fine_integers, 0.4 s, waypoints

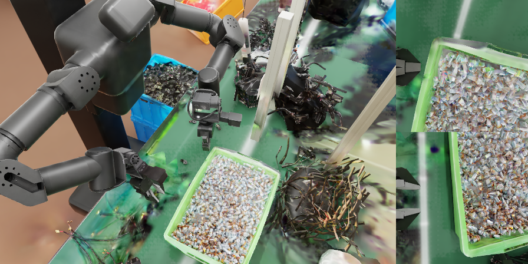R 258 -269 133, 43 0 -90, -9 -99 -5, 29. L 339 -21 156, 12 -22 -97, 22 -95 24, 0. Camera 592 -646 1133, -25 55 -79, 91 42 0
25786,-26913,13273,-30332,1544,-6893,2912,33907,-2063,15619,28856,3431,1317,0

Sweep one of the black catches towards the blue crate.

25793,-26913,13273,-30327,1543,-6900,2886,29541,2164,13981,29454,3296,1017,0
